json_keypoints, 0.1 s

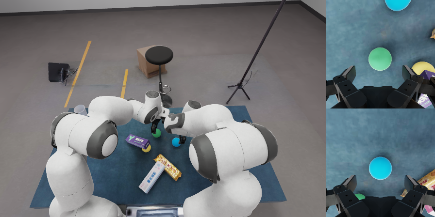R 429 -157 112, 0 18 -98, -100 0 0, 85. L 507 -7 109, 0 0 -100, -97 24 0, 85. Camera -90 -65 1069, 62 1 -79, -2 -100 -3
{"right": {"points": [429.0, -178.5, 229.9, 481.2, -156.9, 111.8, 376.3, -157.2, 111.9]}, "left": {"points": [507.2, -6.7, 228.9, 456.2, 5.8, 108.9, 558.0, -19.5, 108.9]}}

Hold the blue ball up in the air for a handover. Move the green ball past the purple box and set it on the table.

{"right": {"points": [429.3, -172.5, 201.7, 481.3, -151.0, 83.5, 376.4, -151.6, 83.8]}, "left": {"points": [505.2, -6.6, 202.7, 454.1, 6.0, 82.7, 556.0, -19.2, 82.6]}}
